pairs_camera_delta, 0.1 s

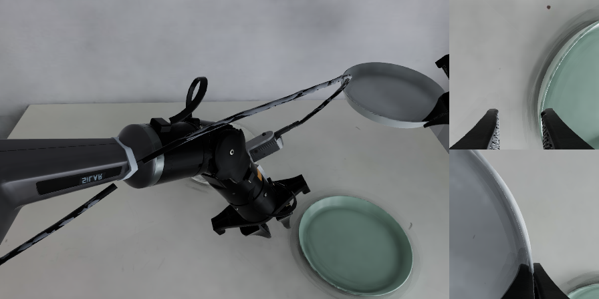R 331 -47 517, -19 31 93, 36 90 -23, 3. L 79 119 505, 44 57 69, 87 -46 -18, 29. Camera 509, -1 -70 -71

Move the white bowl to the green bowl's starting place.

R: position x=+0 y=+0 z=+0 rotation rx=-0.1 ry=+0.0 rz=+0.0 grip=-3 | L: position x=-36 y=-30 z=+5 rotation rx=+0.4 ry=-7.7 rz=-9.8 grip=+1
